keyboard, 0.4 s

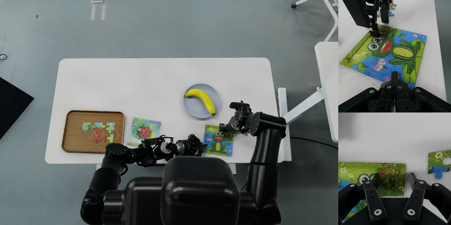R 313 1283 331, 0 100 0, 99 0 -12, 61. L 179 1278 260, 79 59 19, 23 0 -97, 0. Camera 1296, 0 95 32, 100 0 0

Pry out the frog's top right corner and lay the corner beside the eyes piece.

R> d1 r5
